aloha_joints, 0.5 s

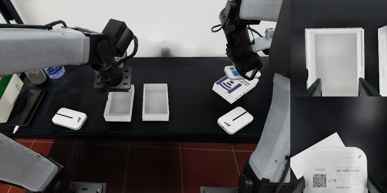R joints 0 115 90 -62 30 81, 391 -314 88, 5 -49 -87, -99 -13 1, 63. L joints -26 84 56 -40 -10 -24, 305 113 91, 40 0 -92, -1 -100 0, 39. Camera -94 -8 519, 65 6 -76, 4 -100 -4
[-0.459, 1.468, 0.976, -0.702, -0.178, -0.419, 0.40, -0.004, 2.004, 1.579, -1.088, 0.516, 1.422, 0.64]

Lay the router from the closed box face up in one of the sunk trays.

[-0.435, 1.568, 1.103, -0.640, 0.125, -0.490, 0.91, -0.066, 1.740, 1.257, -0.735, 0.278, 1.253, 0.58]
